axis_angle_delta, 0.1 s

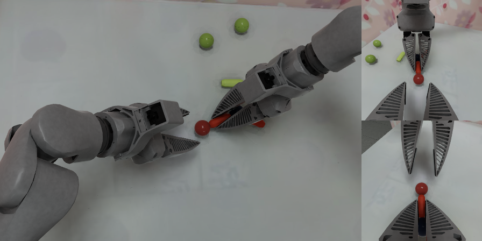R 469 -44 30, -18 50 -85, 94 33 0, 17. L 445 35 63, 16 -65 -75, -97 -24 0, 56. Camera 285 132 799, 23 -11 -97, -8 -99 9

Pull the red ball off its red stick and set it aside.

right position: -0.2 0.1 -0.1; rotation: 0.22 0.95 0.23 0.3; gripper: 0.0
left position: -0.2 -0.2 0.1; rotation: -0.77 0.38 -0.51 0.4; gripper: 5.6
